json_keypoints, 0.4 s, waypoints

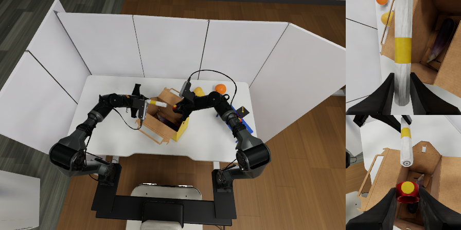R 280 -40 297, 16 72 -67, 95 -30 -10, 29. L 322 120 282, 47 -52 -71, -78 13 -61, 19. Camera -153 -38 1067, 46 2 -89, 5 -100 1
{"right": {"points": [261.5, -126.6, 378.0, 257.2, -32.5, 299.8, 303.5, -46.9, 295.1]}, "left": {"points": [265.4, 181.8, 367.3, 306.8, 122.1, 269.8, 337.4, 117.0, 293.7]}}

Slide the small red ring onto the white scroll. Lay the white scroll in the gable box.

{"right": {"points": [268.5, -107.9, 381.6, 271.5, -14.0, 304.6, 307.2, -24.4, 302.3]}, "left": {"points": [264.9, 182.2, 366.6, 311.2, 121.3, 273.1, 332.9, 117.8, 290.4]}}
